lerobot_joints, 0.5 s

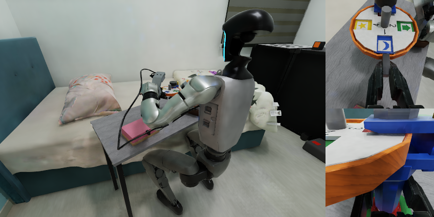R joints -47 -52 79 -4 55 -22 -34, 359 -30 183, 90 44 -5, 44 -90 -1, 40. L joints -26 47 -5 -21 -38 47 -47, 295 82 246, 37 -77 -52, -90 -44 2, 10. Camera -272 501 563, 70 -51 -49, -59 -81 0
{"right_j1.pos": -47.1, "right_j2.pos": -52.2, "right_j3.pos": 79.5, "right_j4.pos": -3.7, "right_j5.pos": 55.1, "right_j6.pos": -21.9, "right_j7.pos": -34.2, "right_grip.pos": 50, "left_j1.pos": -25.5, "left_j2.pos": 47.5, "left_j3.pos": -5.1, "left_j4.pos": -20.6, "left_j5.pos": -38.3, "left_j6.pos": 47.4, "left_j7.pos": -47.0, "left_grip.pos": 13}

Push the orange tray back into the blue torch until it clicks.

{"right_j1.pos": -47.1, "right_j2.pos": -52.3, "right_j3.pos": 79.5, "right_j4.pos": -3.7, "right_j5.pos": 55.1, "right_j6.pos": -21.8, "right_j7.pos": -34.1, "right_grip.pos": 0, "left_j1.pos": -27.5, "left_j2.pos": 46.3, "left_j3.pos": -6.5, "left_j4.pos": -19.7, "left_j5.pos": -37.9, "left_j6.pos": 47.8, "left_j7.pos": -46.2, "left_grip.pos": 0}
